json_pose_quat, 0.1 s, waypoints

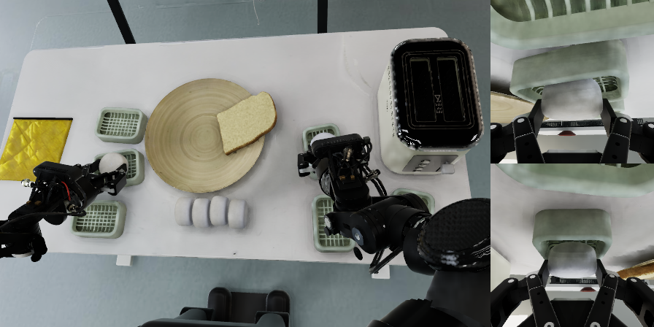R 458 -250 46, 70 11 -71, -16 99 0, 66. L 421 256 48, 70 -14 -70, 20 98 0, 66. Camera 146 -202 863, 32 15 -94, 3 -99 -15
{"right": {"position": [0.458, -0.250, 0.046], "rotation": [0.382, -0.073, 0.921, 0.029], "gripper": 0.066}, "left": {"position": [0.421, 0.256, 0.048], "rotation": [0.382, 0.093, 0.918, -0.039], "gripper": 0.066}}

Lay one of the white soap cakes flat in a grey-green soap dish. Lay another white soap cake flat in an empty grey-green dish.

{"right": {"rotation": [0.382, -0.072, 0.921, 0.031], "gripper": 0.055}, "left": {"position": [0.421, 0.256, 0.047], "rotation": [0.382, 0.091, 0.919, -0.040], "gripper": 0.055}}
